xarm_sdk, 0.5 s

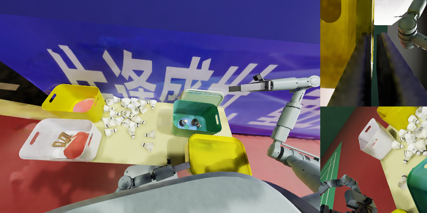R 439 -460 480, 19 96 -22, 58 -28 -77, 88. L 177 -200 204, 8 -100 1, 0 1 100, 3. Base. Head -11 58. Camera 170 -13 850, 51 -15 -85, -18 -98 6
right.set_servo_cartesian([439.5, -460.1, 479.9, -105.7, -37.3, -1.3])
right.set_gripper_position(850)
left.set_servo_cartesian([177.3, -200.0, 204.3, 89.6, -0.1, 4.7])
left.set_gripper_position(33)
base.move(0.0, 0.0, 0.0)
head.move(-11.0, 58.0)

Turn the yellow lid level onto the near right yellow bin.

right.set_servo_cartesian([438.4, -459.6, 480.4, -124.9, -51.9, 10.9])
left.set_servo_cartesian([179.3, -220.3, 201.9, 89.6, -0.1, 4.7])
left.set_gripper_position(29)
head.move(-11.0, 57.9)
